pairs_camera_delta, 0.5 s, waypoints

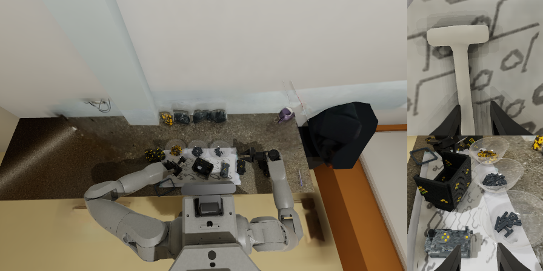R 261 143 1336, -91 6 42, 13 -89 43, 31. L -192 258 1475, 18 24 95, 72 63 -30, 25. Camera 1465, 0 -43 -90

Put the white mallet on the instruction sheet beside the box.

R: position x=+0 y=+0 z=+0 grip=+1 | L: position x=-44 y=-25 z=-92 rotation rx=+3.1 ry=+2.8 rz=-1.5 grip=+29
